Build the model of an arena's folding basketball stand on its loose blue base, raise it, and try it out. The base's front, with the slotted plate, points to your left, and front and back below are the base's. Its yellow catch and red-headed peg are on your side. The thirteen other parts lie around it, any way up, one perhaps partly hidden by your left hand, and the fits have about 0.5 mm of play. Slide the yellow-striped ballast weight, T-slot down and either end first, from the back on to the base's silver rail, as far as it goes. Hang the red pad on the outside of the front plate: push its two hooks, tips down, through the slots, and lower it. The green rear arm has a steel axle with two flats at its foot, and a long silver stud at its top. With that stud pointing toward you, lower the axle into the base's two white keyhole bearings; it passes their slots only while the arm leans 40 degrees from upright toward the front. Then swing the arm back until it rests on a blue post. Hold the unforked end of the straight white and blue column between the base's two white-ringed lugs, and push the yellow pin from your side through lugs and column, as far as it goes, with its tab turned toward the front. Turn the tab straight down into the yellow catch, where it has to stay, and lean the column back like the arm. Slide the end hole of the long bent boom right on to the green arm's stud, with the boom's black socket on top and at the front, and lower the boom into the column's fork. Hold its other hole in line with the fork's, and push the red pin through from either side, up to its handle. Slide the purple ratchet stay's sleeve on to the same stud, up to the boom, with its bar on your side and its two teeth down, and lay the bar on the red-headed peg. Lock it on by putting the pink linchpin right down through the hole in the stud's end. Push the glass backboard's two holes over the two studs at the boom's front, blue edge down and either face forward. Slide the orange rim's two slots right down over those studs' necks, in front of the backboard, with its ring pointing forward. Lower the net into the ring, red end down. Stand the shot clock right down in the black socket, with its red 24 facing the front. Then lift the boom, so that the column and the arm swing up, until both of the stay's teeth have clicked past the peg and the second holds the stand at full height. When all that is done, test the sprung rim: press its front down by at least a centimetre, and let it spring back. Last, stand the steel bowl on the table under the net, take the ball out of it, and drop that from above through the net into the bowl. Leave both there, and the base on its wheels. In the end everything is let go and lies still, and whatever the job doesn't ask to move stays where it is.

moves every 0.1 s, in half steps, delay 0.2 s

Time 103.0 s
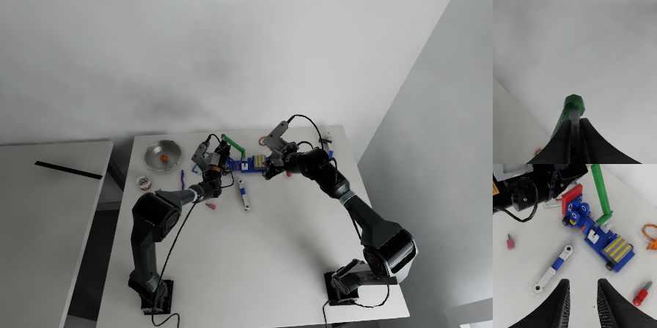C555 R515687382457576548565489575024 L477709422512513598548412506009

L507520501493504502493
L506530503494502500493
L504536504496502499493
L503526503
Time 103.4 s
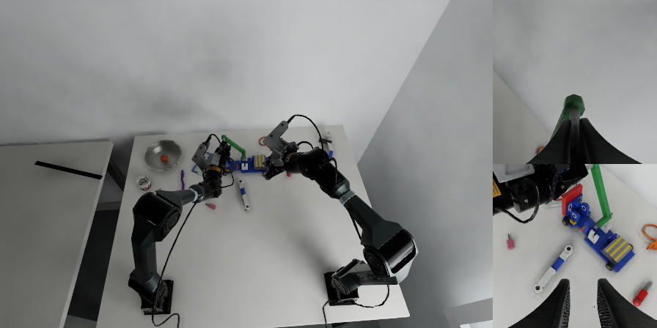C555 R515687382457576548565489575024 L478711422512516598547412508009

L501510501
hold
L497494500
L497494500
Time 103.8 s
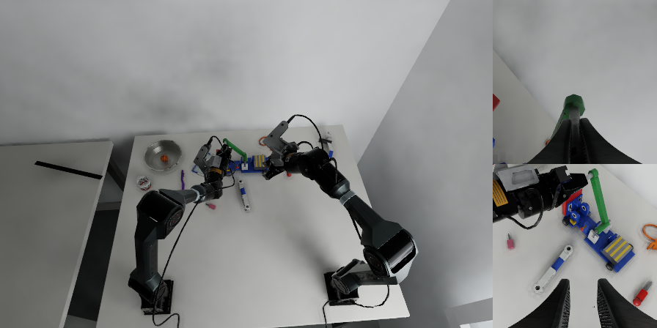C555 R515687382457576548565489575024 L479715422513518597547412510009

L497496500
hold
hold
hold
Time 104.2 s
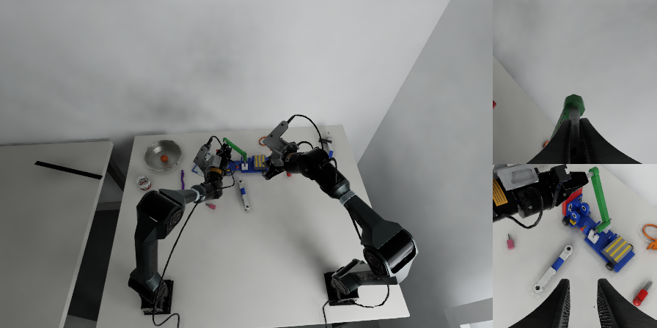C555 R515687382457576548565489575024 L478714422513516598547412508009

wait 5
L500504500
L500510500
L500514503
L500516503
L499518501
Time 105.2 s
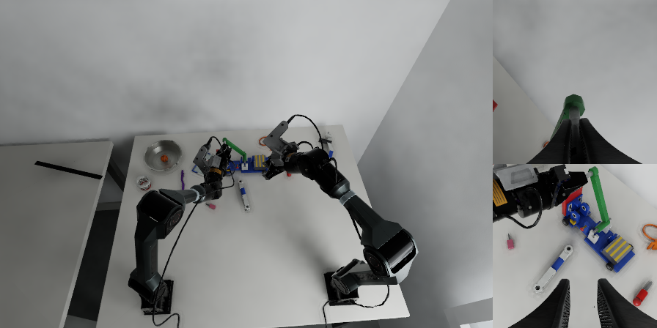C555 R515687382457576548565489575024 L478715422513516598547412508009

L500516500
L500514500
L500512500
L500514500
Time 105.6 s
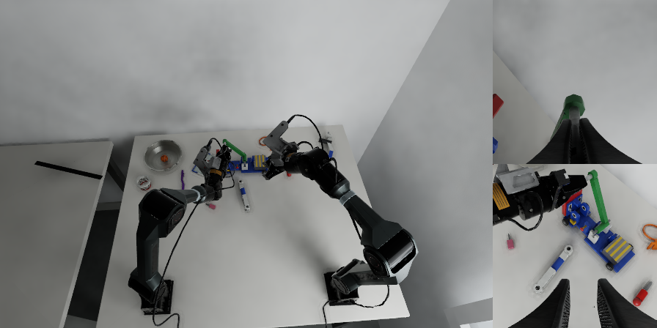C555 R515687382457576548565489575024 L478717422513516598546412508009

L500514500
L501510501
L500508503
L500508506
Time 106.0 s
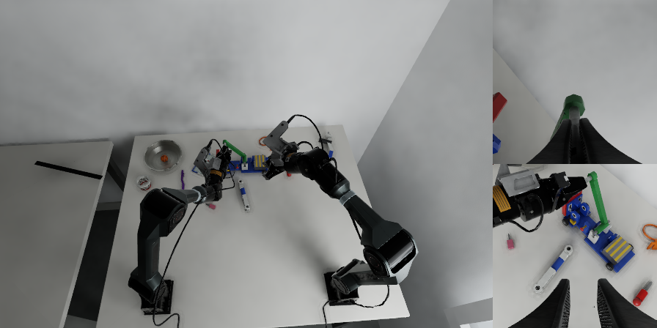C555 R515687382457576548565489575024 L478718422513516598547412508009

L502506507
L502506507
L500506508
L500506506501500501493
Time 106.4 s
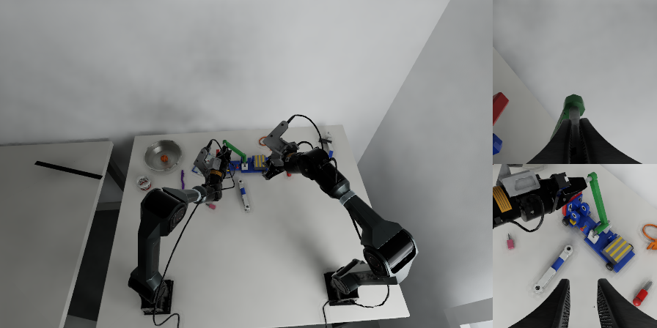C555 R515687382457576548565489575024 L478718423513516598546412508009

L503508503
L503508497507500501493
L502508491510498501493
L501506493508498500493
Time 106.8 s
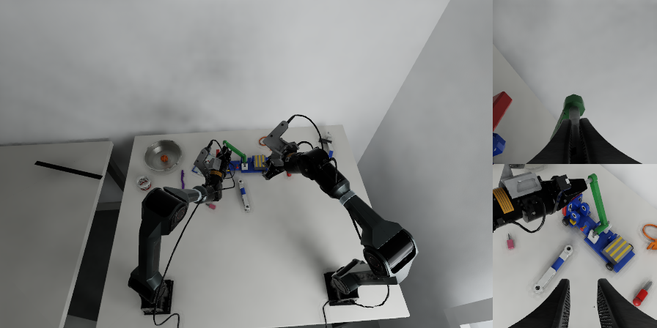C555 R515687382457576548565489575024 L478720423513516598547412508009

L500504492508498500493
L501506490510498501493
L500504492507500501493
L500502494
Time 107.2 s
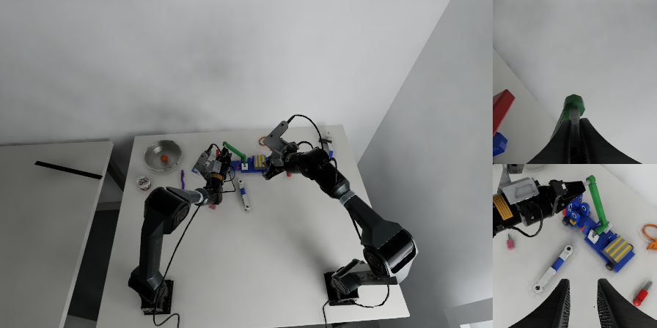C555 R515687382457576548565489575024 L478721422513511599547412504009

hold
hold
hold
L500508500
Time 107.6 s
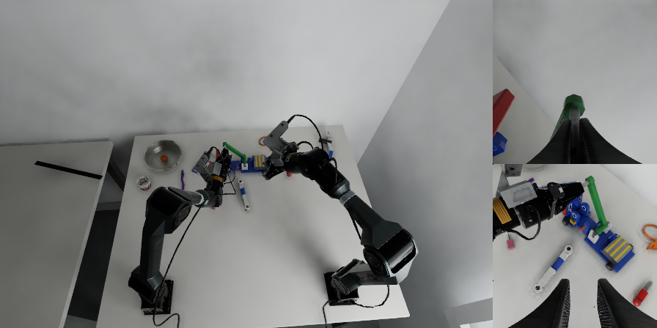C555 R515687382457576548565489575024 L478721421513509599547412502009

L500512500
L500516500
L500516500
L500512500
L500506500
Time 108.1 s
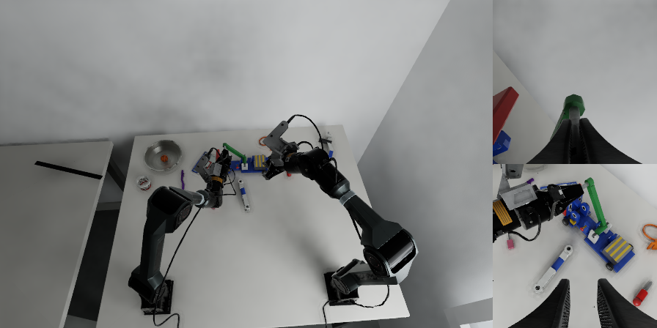C555 R515687382457576548565489575024 L478722421513509599547412502009

L500504500
L500504500
L500504500
L500504500
L500504500
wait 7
L514492499499500516493
L527482500499498531493
L538476499498498544493
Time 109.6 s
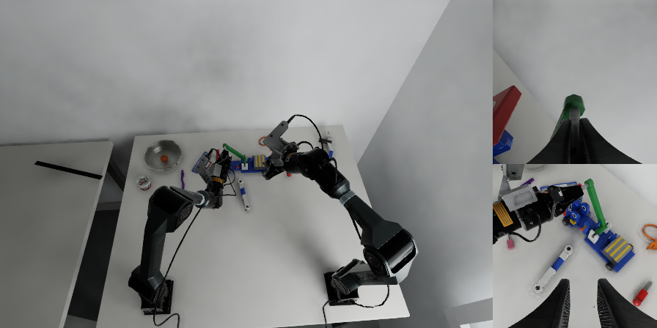C555 R515687382457576548565489575024 L478723421513508599547412501009

L543474501495498550493
L544478502494498548493
L545480501494498548493
L547484502494498548493
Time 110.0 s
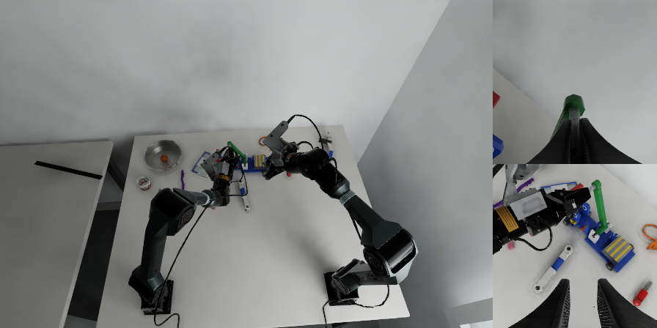C555 R515687382457576548565489575024 L485719421510511599568426501009

L548486500495500550493
L550490502495500550493
L550492502495500550493
L551496500495500550493
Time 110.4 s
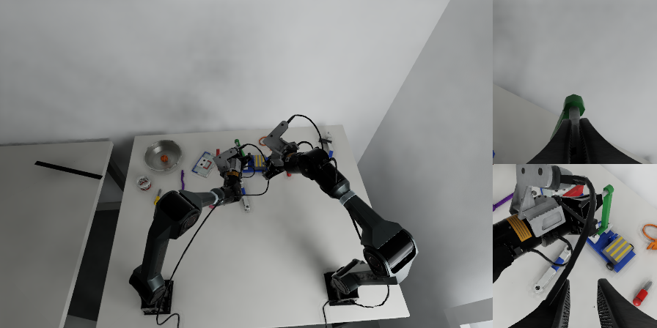C555 R515687382457576548565489575024 L491717421506514599583444503009

L550498502494500548493
L550502502495500547493
L550504502497500548493
L548506500497500548493
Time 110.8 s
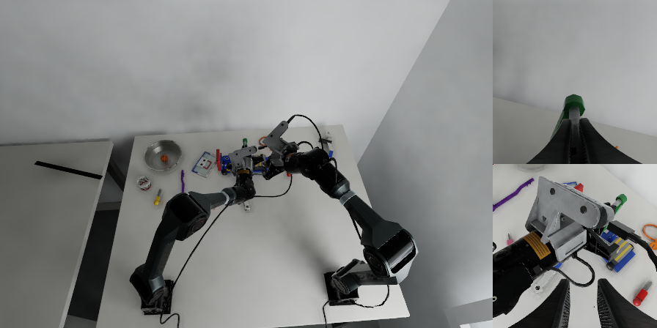C555 R515687382457576548565489575024 L500717422501516599596472504009

L548508500497502548493
L548512500497502548493
L548514500495502550493
L547518502495502550493
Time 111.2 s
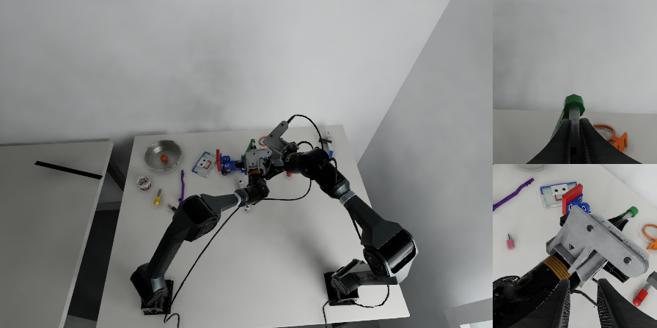C555 R515687382457576548565489575024 L507719422496517599600494505009

L545518501497502548493
L544520502497504548493
L543522501497504548493
L530514503496504534493
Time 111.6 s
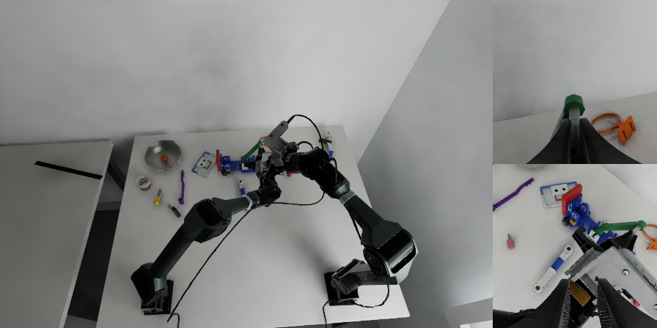C555 R515687382457576548565489575024 L514723422491516598597524505009

L527514500496504531493
L526512502497504530493
L526514502497504530493
L520508502498504523493
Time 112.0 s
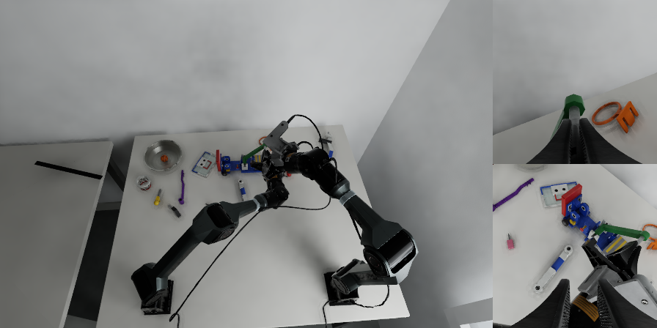C555 R515687382457576548565489575024 L518727422487515598591542505009

L517504502500504518493
L516504501499506516493
L517504502498506517493
L517504502500506518493
